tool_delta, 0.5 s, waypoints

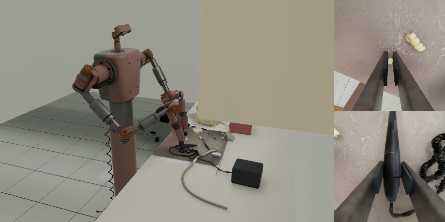R 99 838 1660, 32 94 10, 29 0 -96, 28. L 100 840 1817, 1 100 0, 25 0 -97, 7. Camera 859, 0 34 94, 100 0 0

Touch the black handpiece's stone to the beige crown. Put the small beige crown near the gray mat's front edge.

R501499502500501500522 L500500502500499501519
